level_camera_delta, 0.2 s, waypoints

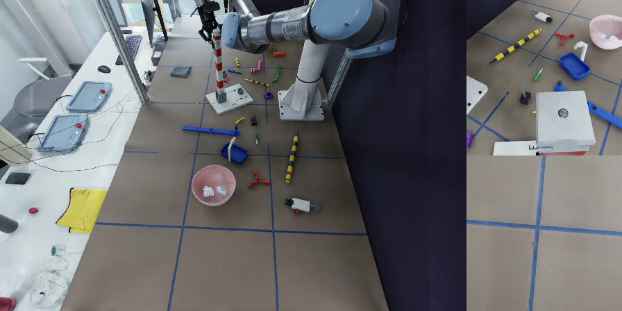R -69 817 1968, -3 100 -4, -4 4 100, 87. L -98 645 1157, 28 79 -55, -89 0 -46, 29. Camera 1016, -1 82 58, 100 2 0

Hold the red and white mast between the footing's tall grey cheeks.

L502507500500500500471
